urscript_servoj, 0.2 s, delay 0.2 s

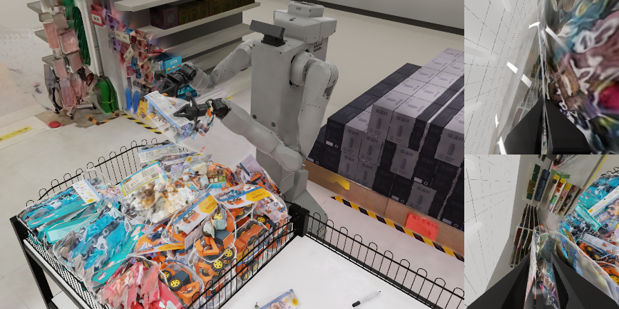R joints 5 -49 -13 139 -126 6 -48, 525 -302 657, 97 16 -16, -9 -36 -93, 35. L joints 19 1 -45 -116 -73 37 30, 559 -165 616, 92 -39 4, -11 -35 -93, 2. Camera 1569 1067 1482, -62 -55 -56, -67 75 0
servoj([0.0843, -0.8569, -0.2204, 2.4194, -2.1968, 0.1030, -0.8304]) # right
rq_move(155) # right
servoj([0.3354, 0.0238, -0.7815, -2.0321, -1.2658, 0.6426, 0.5170]) # left
rq_move(248) # left

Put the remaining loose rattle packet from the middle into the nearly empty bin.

servoj([0.2984, -0.8010, -0.4337, 2.4629, -2.2553, -0.0053, -0.7842]) # right
rq_move(153) # right
servoj([0.2667, 0.0759, -0.6923, -2.1283, -1.2798, 0.6340, 0.5721]) # left
rq_move(255) # left
